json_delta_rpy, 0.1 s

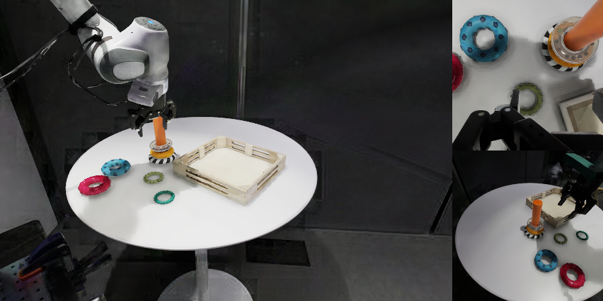R 551 247 167, 11 36 -93, 99 -15 5, 79. Camera 171 -472 510, 62 63 -47, 71 -70 2

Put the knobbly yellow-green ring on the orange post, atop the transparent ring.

{"arm": {"position": {"x": -2.7, "y": -3.0, "z": -8.8}, "rotation": {"roll": 1.5, "pitch": -0.3, "yaw": -1.4}}}
